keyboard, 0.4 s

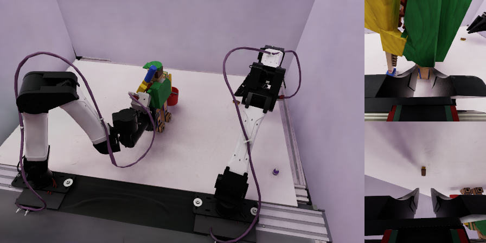R 261 656 835, -24 95 22, -58 4 -82, 36. L -110 625 667, 34 2 94, 94 0 -34, 32. Camera 727, 0 71 70, 100 0 0

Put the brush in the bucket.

R> d5 f3 w2 e1 L> x12
